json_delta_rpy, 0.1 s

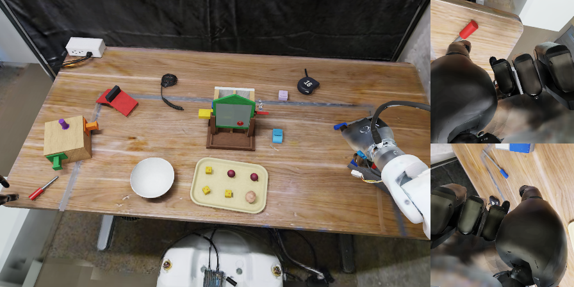R 437 -324 238, 28 -22 -93, -96 -14 -26, 28, tips 4 -138 243, 4 -175 243, 13 -139 144, 30 -147 139, 45 -146 122. L 336 623 93, 22 -15 -96, 53 85 -1, 38, tips -41 136 239, -42 183 240, -17 145 149, 0 151 138, 18 158 128. Camera 38 19 900, 52 2 -86, 4 -100 0

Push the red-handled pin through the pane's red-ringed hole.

{"right": {"grip": 0.32}, "left": {"position": {"x": 4.1, "y": -2.0, "z": -4.0}, "grip": 0.39}}
